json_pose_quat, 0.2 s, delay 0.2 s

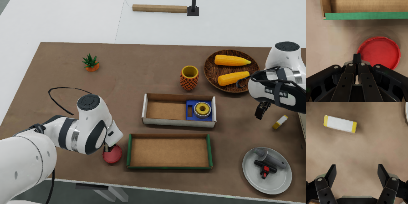R 508 -355 69, -11 -11 -99, -81 58 3, 78. L 333 280 28, 0 0 -100, -100 -5 0, 3. Camera -4 16 949, 52 10 -85, 10 -99 -6
{"right": {"position": [0.508, -0.355, 0.069], "rotation": [0.076, 0.457, -0.886, 0.022], "gripper": 0.078}, "left": {"position": [0.333, 0.280, 0.028], "rotation": [0.001, 0.726, -0.688, -0.002], "gripper": 0.003}}

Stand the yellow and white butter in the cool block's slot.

{"right": {"position": [0.489, -0.408, 0.071], "rotation": [0.090, 0.399, -0.912, 0.030]}, "left": {"rotation": [0.002, 0.725, -0.688, -0.002], "gripper": 0.000}}
